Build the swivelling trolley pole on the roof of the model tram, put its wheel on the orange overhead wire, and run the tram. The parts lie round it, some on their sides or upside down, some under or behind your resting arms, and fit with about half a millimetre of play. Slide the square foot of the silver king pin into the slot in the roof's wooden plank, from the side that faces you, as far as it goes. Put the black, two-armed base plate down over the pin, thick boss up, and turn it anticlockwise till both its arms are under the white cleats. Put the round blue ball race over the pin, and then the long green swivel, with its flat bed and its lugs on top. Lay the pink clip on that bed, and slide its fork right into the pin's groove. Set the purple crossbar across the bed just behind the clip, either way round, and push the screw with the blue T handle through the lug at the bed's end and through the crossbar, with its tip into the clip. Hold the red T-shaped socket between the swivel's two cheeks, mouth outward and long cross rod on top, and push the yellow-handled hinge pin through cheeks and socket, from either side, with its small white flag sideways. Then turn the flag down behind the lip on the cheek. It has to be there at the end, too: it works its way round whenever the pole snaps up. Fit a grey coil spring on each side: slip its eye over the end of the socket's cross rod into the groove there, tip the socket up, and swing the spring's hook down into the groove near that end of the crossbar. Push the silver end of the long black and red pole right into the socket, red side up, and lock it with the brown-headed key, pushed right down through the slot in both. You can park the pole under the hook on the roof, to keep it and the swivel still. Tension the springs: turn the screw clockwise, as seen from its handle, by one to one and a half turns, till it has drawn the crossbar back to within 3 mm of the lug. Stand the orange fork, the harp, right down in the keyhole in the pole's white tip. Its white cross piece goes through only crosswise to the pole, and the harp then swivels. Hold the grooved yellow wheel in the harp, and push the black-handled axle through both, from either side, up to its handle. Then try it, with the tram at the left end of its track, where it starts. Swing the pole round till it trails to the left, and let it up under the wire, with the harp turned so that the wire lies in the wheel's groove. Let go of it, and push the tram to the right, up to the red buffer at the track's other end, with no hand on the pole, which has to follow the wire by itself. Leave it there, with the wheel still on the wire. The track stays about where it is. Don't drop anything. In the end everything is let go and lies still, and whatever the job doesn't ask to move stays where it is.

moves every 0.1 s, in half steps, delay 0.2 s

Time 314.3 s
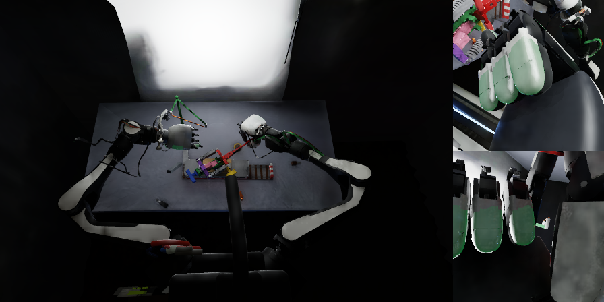C562 R526769402451583473552503415011 L461745387514593534599487495084

R505504496
R505504496
R505504496
R503504497
R501502497
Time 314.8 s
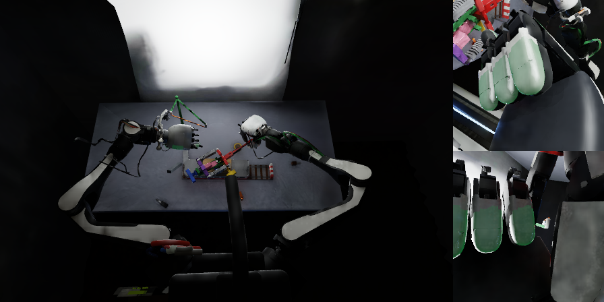C562 R526769401450582473552503414011 L461745387514593534599487495084

R501502497498500501493
R504504498
R504504500
R504504500
R504504500499500503493
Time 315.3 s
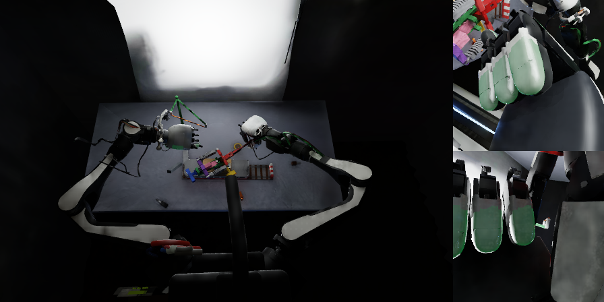C562 R526770401450582472551503414011 L461745387514593534599487495084

R507510495496504506493
R512514493495506509493
R513516490495508509493
R511516491497506508493
R511514489496508511493
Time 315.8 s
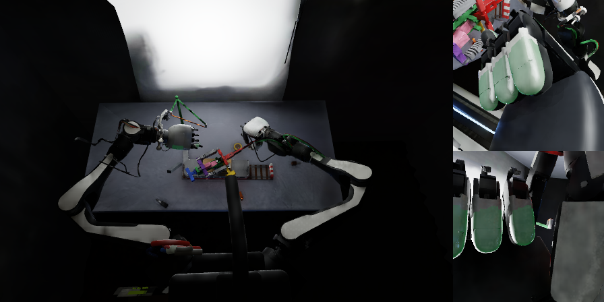C562 R527771400445578472547502412011 L461745387514593534599487495084

R511516489496508511493
R511514489495510509493
R511514489495510509493
R510516487496510511493
R510518487496510511493
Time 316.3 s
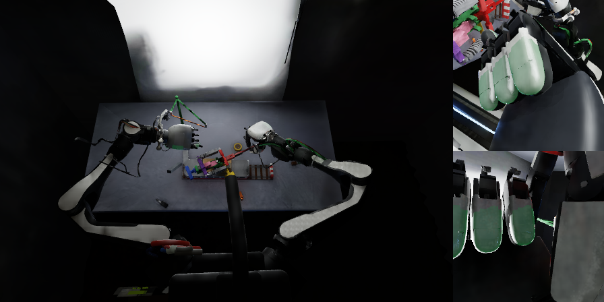C562 R529775397436572473541502409011 L461745387514593534599487495084

R508516488496508511493
R508514488495508509493
R506512489497506508493
R504512489497506508493
R503514488499506507493
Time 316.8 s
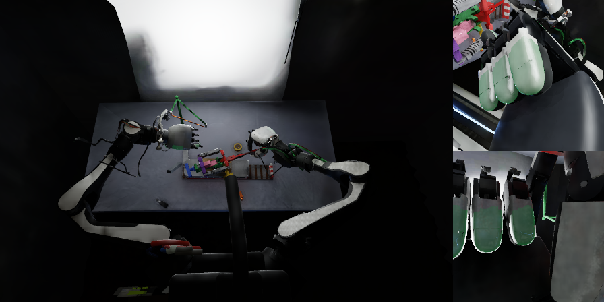C562 R531778394428565475534502406011 L461745387514593534599487495084

R504514489498506505493
R503510492
R502506495
R501504497
R502504499
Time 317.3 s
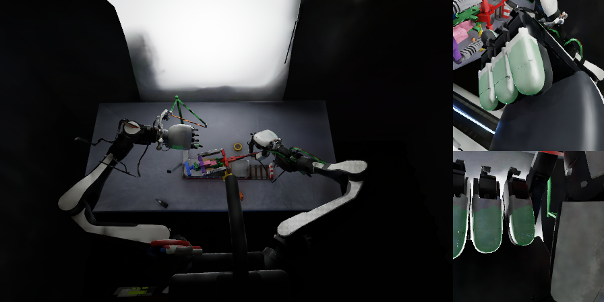C562 R531780392424561478530502404011 L461745387514593534599487495084

R502504499
R501504497
R501504497
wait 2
R503502492500506500493
R504500483499512498493
R503498477498516501493
R504494474499518503493
R503494472501522502493
R504494468501524502493
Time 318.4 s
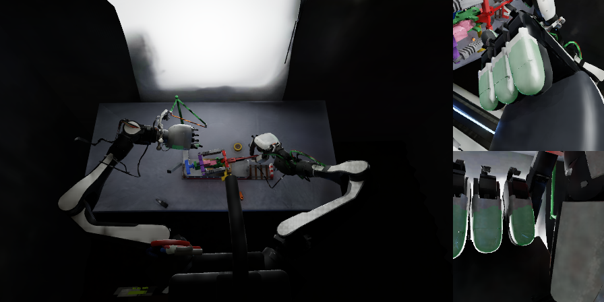C562 R532781389423562483523502403011 L461745387514593534599487495084

R502494464499526503493
R500492465499526503493
R499492477499520503493
R497486488501510497493
R497478497501504491493
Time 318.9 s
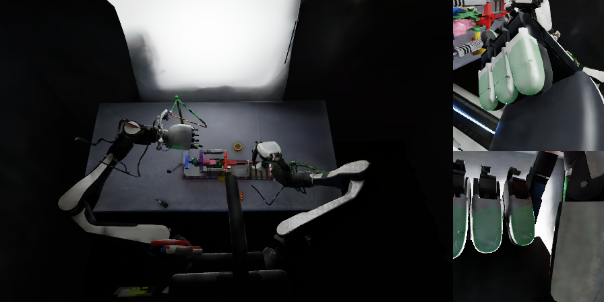C562 R533781382422563497505502400011 L461745387514593534599487495084

R496474502502504488493
R494474501500504489493
R494474501500504489493
R494474502501504491493
R494482502
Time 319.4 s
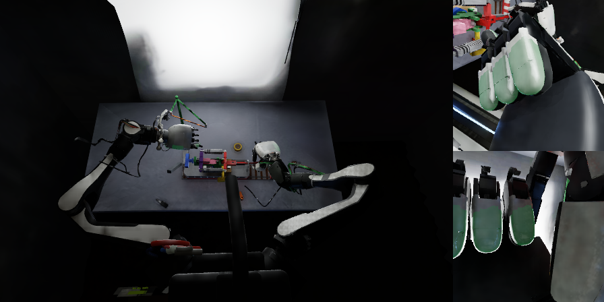C562 R533777381431572500503502400011 L461745387514593534599487495084

R494488502
R497492503
R497494503
R497494503
R497494503
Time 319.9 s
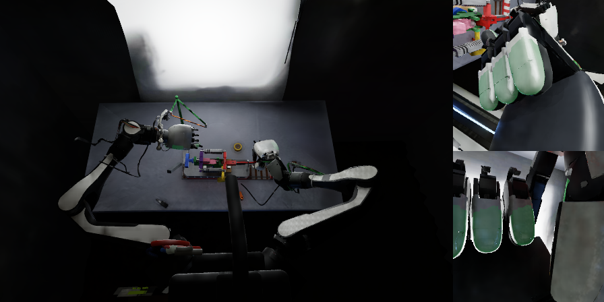C562 R533776380434575500503502400011 L461745387514593534599487495084

R499494503
R499496503
R499496503
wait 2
R498498501500500500526
R498498501500500500526
R498500501500500500520
R502504499499500498513
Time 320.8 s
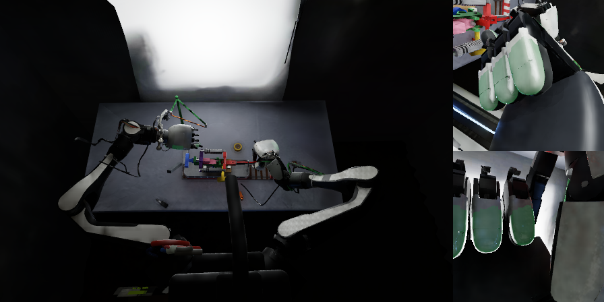C562 R533775381433574500502502400015 L461745387514593534599487495084

R504504498499500498509
R503502501500500500506
R503500501500500500505
R503500501500500500505
hold
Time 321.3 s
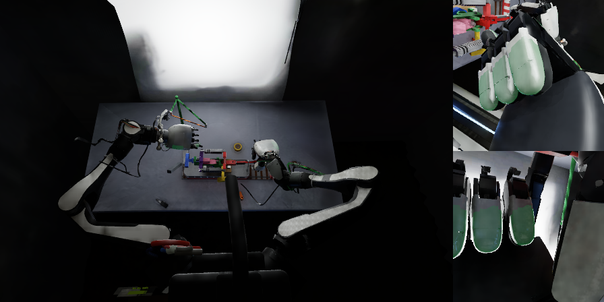C562 R533774381432574501501502400027 L461745387514593534599487495084

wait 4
R506476499
R511452500
R543434508500500485506
R574430516503500471506
R591440524503506466508
R599456527503508462507
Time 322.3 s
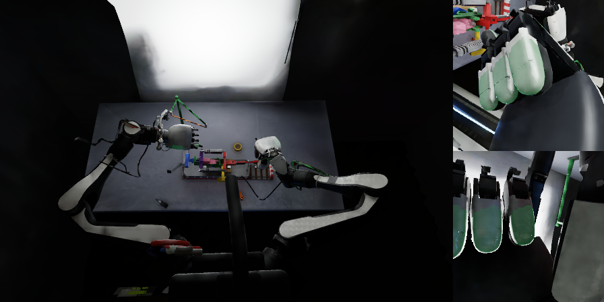C562 R536769380438579497505501400028 L461745387514593534599487495084

R595490524502506460508
R591514524502504458507
R596554522499502452508
R593582523500502454507
R584608518499496452506
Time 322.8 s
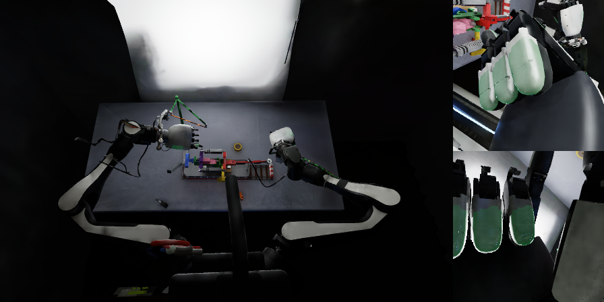C562 R561763386474597501505502400033 L461745387514593534599487495084

R576622515497494453505
R559612510496496460505
R544598507496496469500
R524572505498496481500
R513550505499498487500
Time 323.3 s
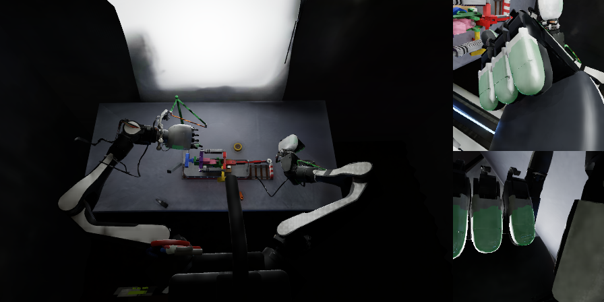C562 R581784390508600501504501400036 L461745387514593534599487495084

R503526503
R498512501
R497504499
hold
hold
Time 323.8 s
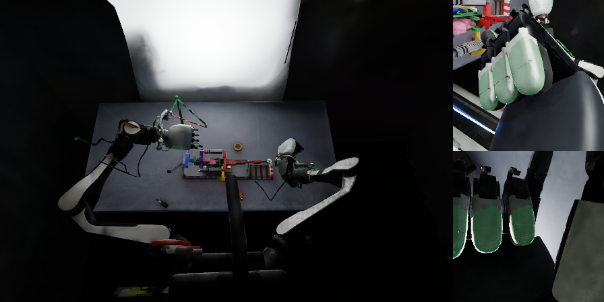C562 R585794392517599501506500400036 L461745387514593534599487495084

hold
hold
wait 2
R501506502500498500493
R501512502500498500493
R501516502
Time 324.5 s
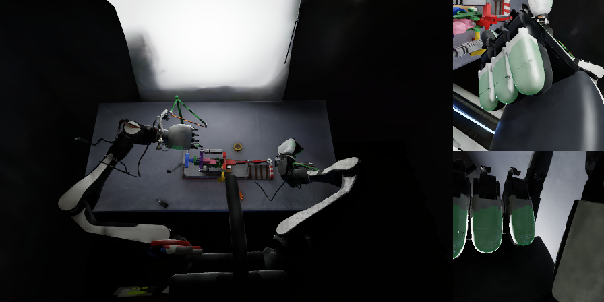C562 R585794392517598501506500400036 L461745387514593534599487495084

R498518501
R496518502
R496516502500498500500
R496512502
R498512501
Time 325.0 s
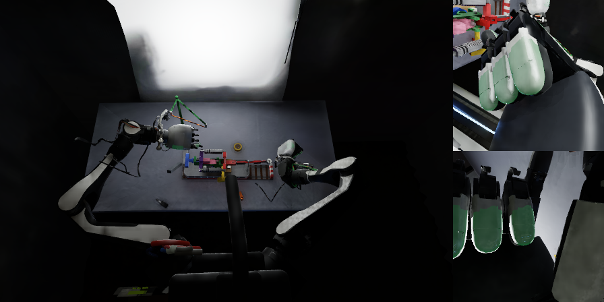C562 R585797392518598501507500400034 L461745387514593534599487495084

R498512501
R499514498
R499516498
R497516499
R500500500
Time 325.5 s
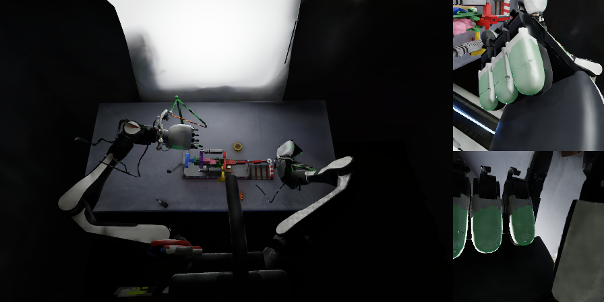C562 R585800392518598501507500400034 L461745387514593534599487495084

R500500500
R500500500
hold
R500502500500500500487
R500506500500500500487
R500504500500500500472
R499502498500500500478
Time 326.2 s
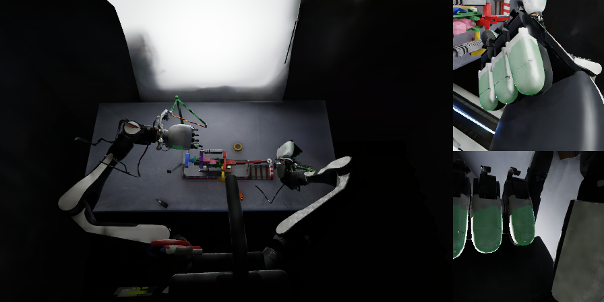C562 R585800392518598502507501400027 L461745387514593534599487495084

R499500498500500500490
R497500499500500500490
R499500498500500500490
R498484501
R498468501
R500458500
R506452504
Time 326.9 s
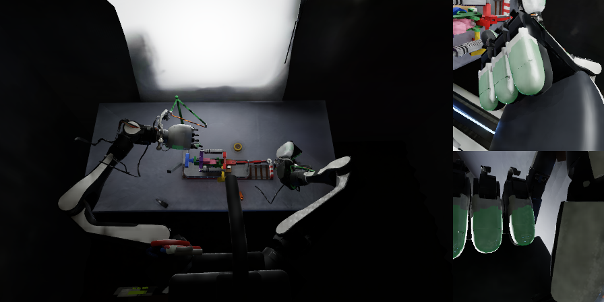C562 R585801392519598502507500400014 L461745387514593534599487495084

R508466503
R507482501
R504494500
hold
hold
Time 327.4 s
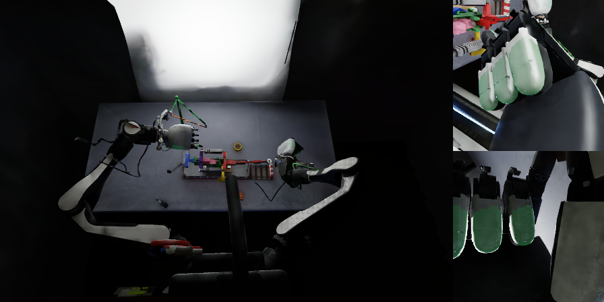C562 R585794392518598502507500400014 L461745387514593534599487495084

hold
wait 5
R481484497500500511490
R465466495500500520490
R442434492501502532490
R426410490501504543490
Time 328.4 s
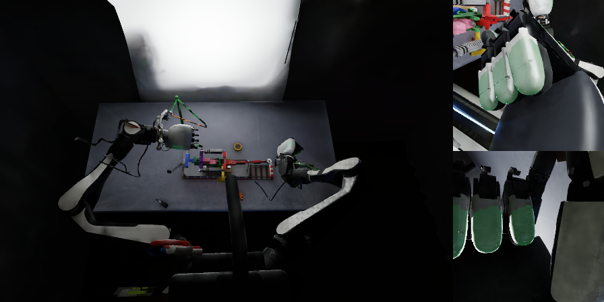C562 R583793391514599501507500400014 L461745387514593534599487495084

R416396488502504549490
R416392488502504551490
R416396488502504551490
R414402487503504553490
R411420486501504554490
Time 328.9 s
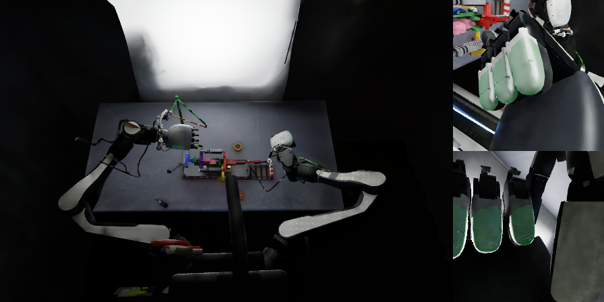C562 R562773389477597500505501400014 L461745387514593534599487495084

R409436485501504554490
R406464484501502552490
R405486482500500550490
R410508482499498544490
R410522482501498543490
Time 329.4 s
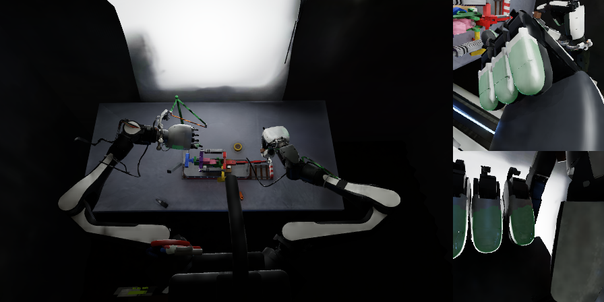C562 R540757386434575503499503400014 L461745387514593534599487495084

R406530479501496543490
R406534479500494541490
R416532482500494535490
R426528484501496528490
R447520488501498522490
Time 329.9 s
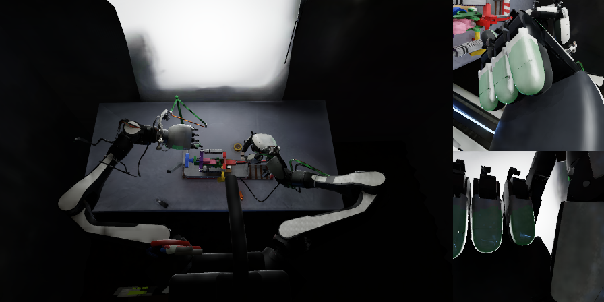C562 R518759382409541504497502400014 L461745387514593534599487495084

R461516491500498515490
R481510495501500506490
R491506499
R496502502
hold
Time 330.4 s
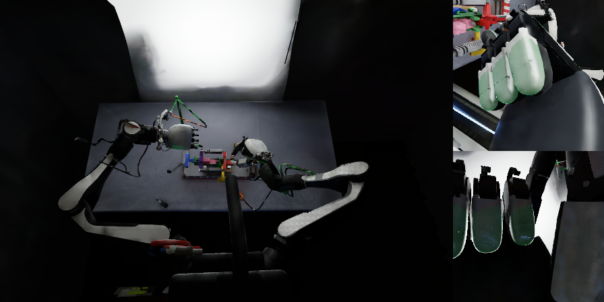C562 R509762380404528503497502400014 L461745387514593534599487495084

hold
hold
R500508500499502498490
R502512499498506496490
R501516497497508497490
R498510496497506499490
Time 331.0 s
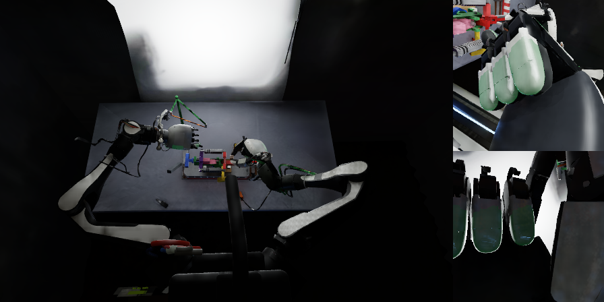C562 R509763380404529504496502400014 L461745387514593534599487495084

R498506496
R497502497
hold
hold
hold
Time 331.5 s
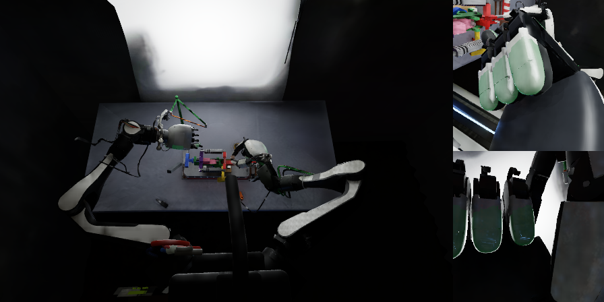C562 R510765380405530508492501400014 L461745387514593534599487495084

hold
R500504500
R503508501
R503512501
R503512501
R503514501
R502516499
R502516499
R504518498
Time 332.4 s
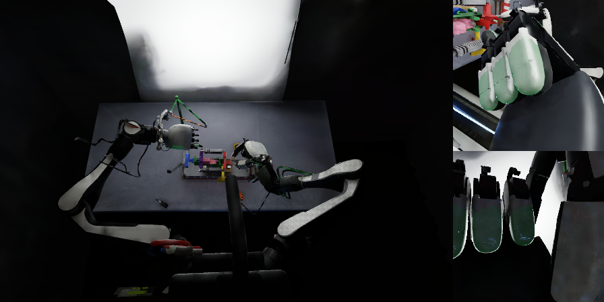C562 R510766380405529508492502400014 L461745387514593534599487495084

R504518498
R504520498
R504516498
R504512498
R502506499
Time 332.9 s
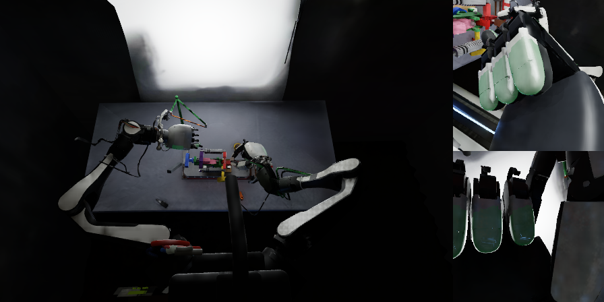C562 R510769380405529508492502400014 L461745387514593534599487495084

R502506499
R502506499
R504506498
R502504499
R502504499
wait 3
R502502499500500500514
R502502499500500500513
R503500501500500500510
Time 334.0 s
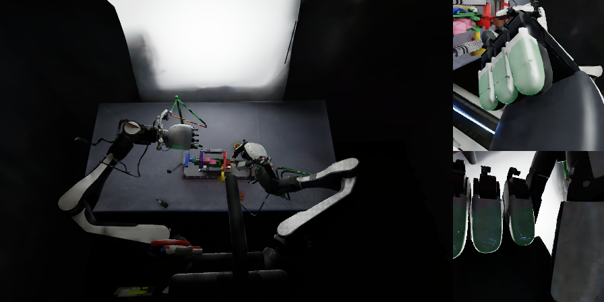C562 R510770380405529508493502400014 L461745387514593534599487495084

R498498501501500502506
R496496502501500502505
R498496501
R498496501
R498496501
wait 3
R520478500
R539458499
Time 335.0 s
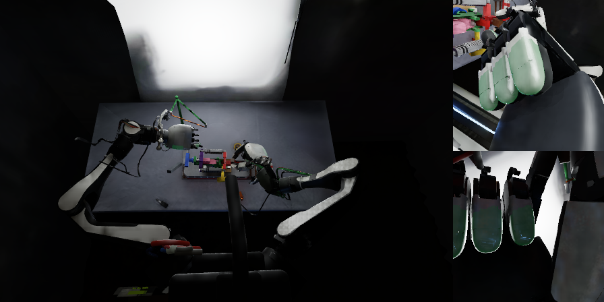C562 R510770380405530508492501400017 L461745387514593534599487495085

R539452501500500480496
R532456508501502462500
R498462510498502460494
R472474506495502459495
R456480504492502462493
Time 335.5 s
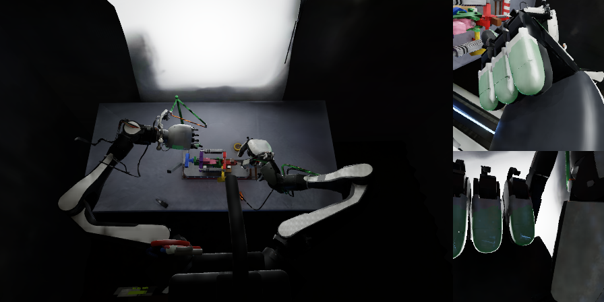C562 R517765381413549507493503400017 L461745387514593534599487495085

R444486500492500460495
R447492499494500466495
R452492501496500471500
R462496499496498480495
R471498497497500488500
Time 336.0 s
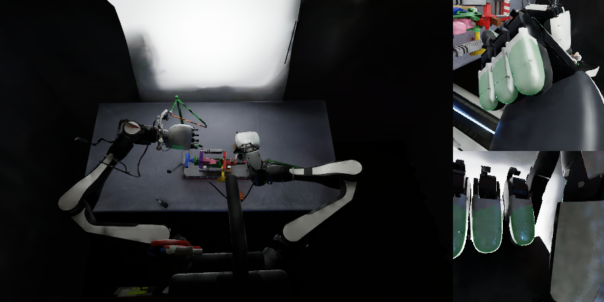C562 R512761383438578507492503400006 L461745387514593534599487495085

R482500499499500494500
R491500499
hold
hold
hold
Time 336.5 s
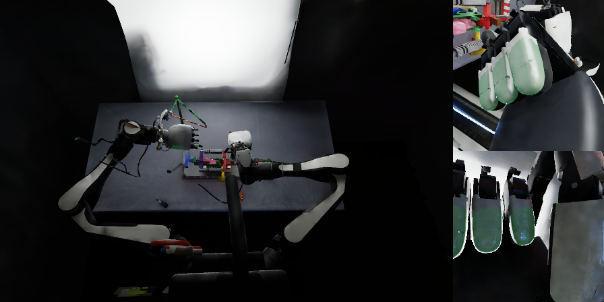C562 R508761383445583506492502400000 L461745387514593534599487495085

R499506498
R499510498
R502512499
R502514499
R502512499
R500512500
R500512500
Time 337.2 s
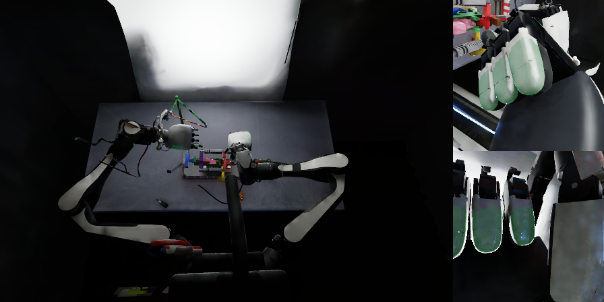C562 R509763383445583506492502400000 L461745387514593534599487495085

R500512500
R500512500
R500512500
R500512500
R500512500
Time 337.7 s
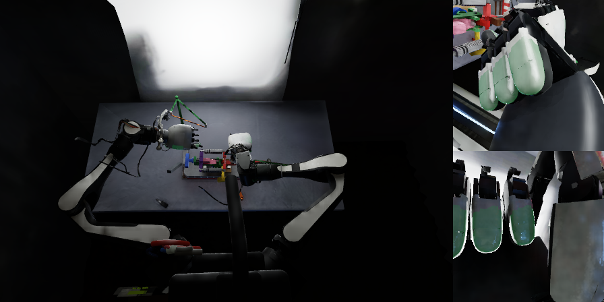C562 R509765383445584506492502400000 L461745387514593534599487495085

R499508498
R499504498
hold
hold
hold
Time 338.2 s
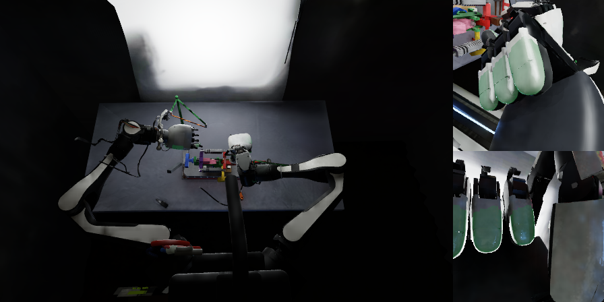C562 R509767383445584507492502400000 L461745387514593534599487495085

R499486498
R500472500
R500458500
R496448502
R499456503
R501470502
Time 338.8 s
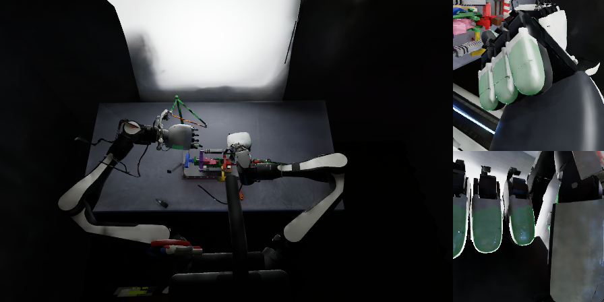C562 R508762382446584504493501400000 L461745387514593534599487495085

R503484501
R504494500
R504498500
R505498502
R505498502
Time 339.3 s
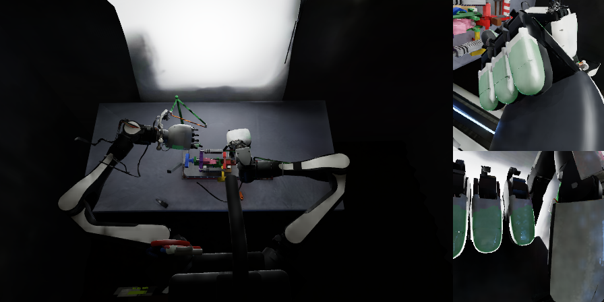C562 R507757383445583505493502400000 L461745387514593534599487495085

R503496503
R503498501
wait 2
L495500498507506506495
L492500497513510510495
L491498493518518512482
L492498491521524513483
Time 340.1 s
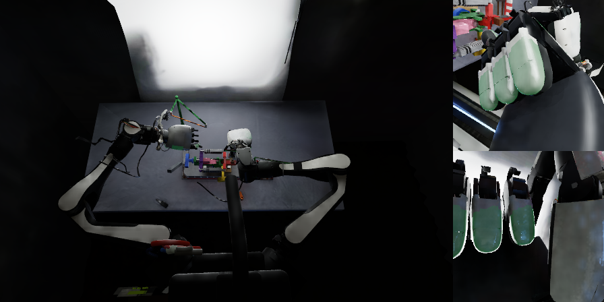C562 R508757383445583506492502400000 L461746387512593536599490493085

L490500491498506501480
L492502492475486487489
L488502498465470480490
L482504503466464482494
L484504503467462484493
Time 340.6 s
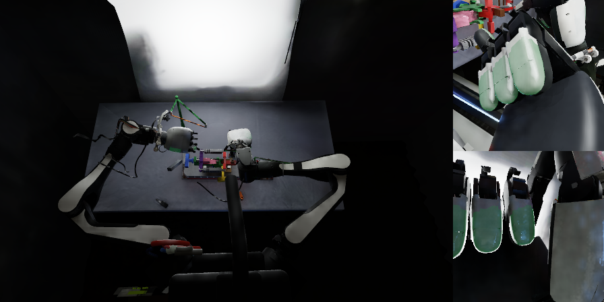C562 R508757383445583506492502400000 L460745385515593534599488489061

L485504500467462484495
L485504500467462484495
L487504499464464483500
L488504498464464483500
L489504500465464485500
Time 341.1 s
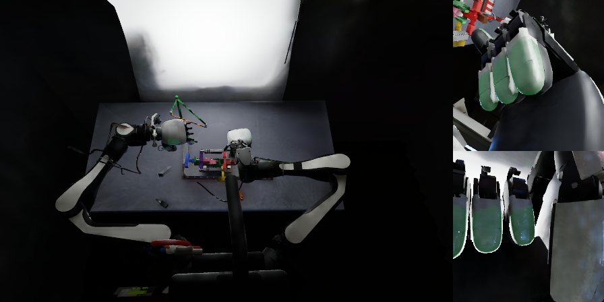C562 R508757383445583506492502400000 L458745385524597510594474524053

L487504499465464485500
L488502498464464483500
L488504498462466483500
L488506498463466485500
L488504498465466485500
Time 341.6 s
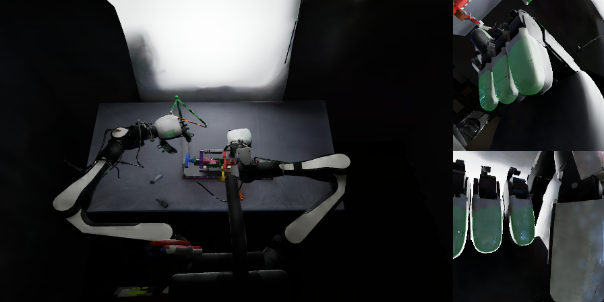C562 R508757383445583506492502400000 L457745385540591489577473559053

L488504498464466483500
L489504496462466483500
L489506496462466483500
L490504498465466485500
L489506496463466485500
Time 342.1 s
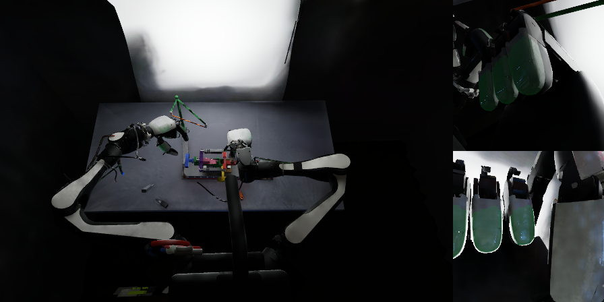C562 R508757383445583506492502400000 L456745384559577476552486584053

L489504496464466483500
L489504496464466483500
L489506494462466483500
L489506494464466483500
L491504493464466483500
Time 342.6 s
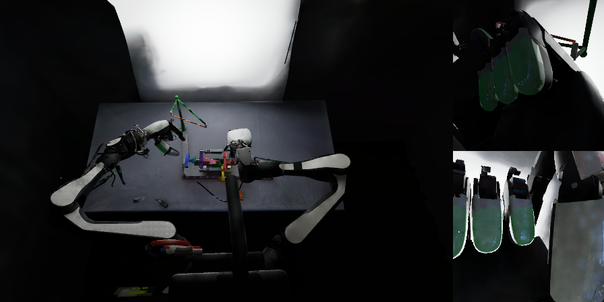C562 R508757383445583506492502400000 L455745384578557475525508596053

L491506493464466483500
L491504495466466482500
L491504493466466482500
L492506492466466482500
L492504492466466482500
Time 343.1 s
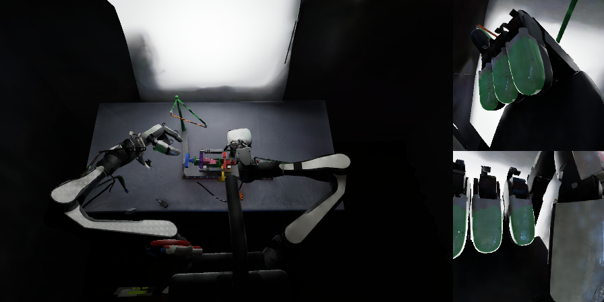C562 R508757383445583506492502400000 L454745384592537484503533594053

L492504492465464480500
L492504492468464481500
L492506492468464481500
L494506492469464478500
L494504492482480488500
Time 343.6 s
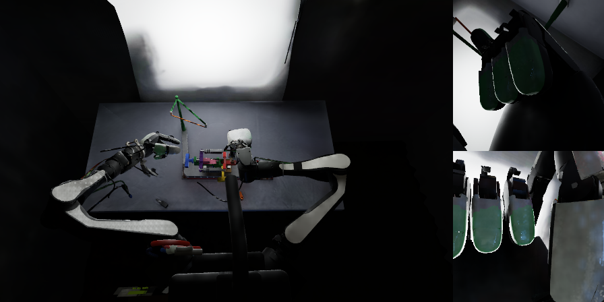C562 R508757383445583506492502400000 L452745383599515509484562577053

L497504493493494499500
hold
hold
hold
hold
